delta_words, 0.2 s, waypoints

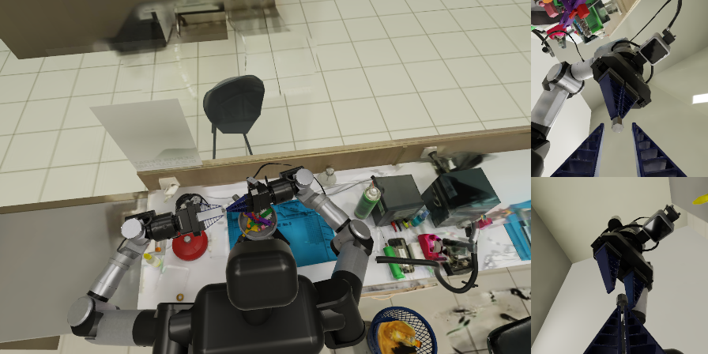R -152 954 432, -95 -6 -31, 4 95 -32, 5. L -181 953 422, 95 7 31, -25 -44 86, 31. Camera 1323, -2 86 51, 100 2 0

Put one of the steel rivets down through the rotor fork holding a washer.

R right 0 tipaway 0 close 5 L right 0 tipaway 0 close 31
